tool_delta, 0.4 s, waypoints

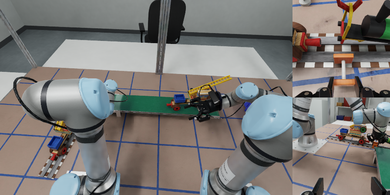R 235 675 500, -94 31 -16, -19 -8 98, 72. L -355 837 651, -54 84 10, 19 0 98, 35. Camera 897, 1 74 67, 100 -1 0

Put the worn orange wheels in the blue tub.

R500500500500500500499 L508458416511490448465
